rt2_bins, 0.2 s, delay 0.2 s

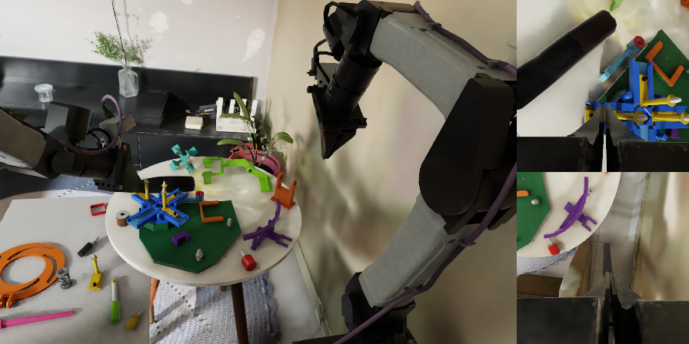R 270 -302 238, 42 0 -91, 1 -100 0, 1. L 408 44 70, 47 -75 -47, -68 -65 35, 1. Camera -269 -20 560, 80 -24 -55, -21 -97 11

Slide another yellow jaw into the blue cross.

0 128 128 128 128 128 128 249 126 125 129 128 128 128 249
